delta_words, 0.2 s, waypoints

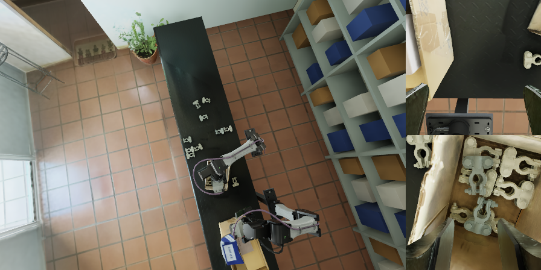R 98 1143 -59, 20 82 -54, -98 13 -16, 39. L 210 1003 -277, -50 85 -14, -24 1 97, 87. Camera 1331, 0 98 18, 100 0 0

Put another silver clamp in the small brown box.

R left 2 down 2 away 36 cw 2 open 1 L right 0
